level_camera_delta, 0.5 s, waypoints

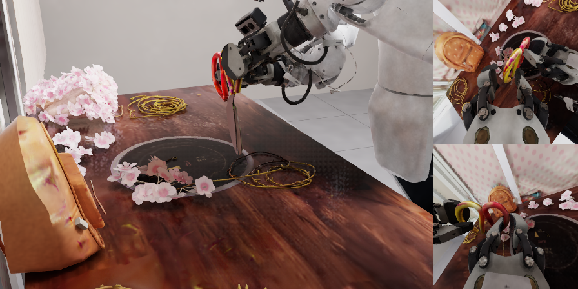R 1 231 904, -89 -3 -46, -43 42 80, 12. L 33 193 829, -76 58 29, 51 25 83, 35. Camera 438, 0 38 92, 100 0 0

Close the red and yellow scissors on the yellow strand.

R499500502501500499488 L519485493500500500501
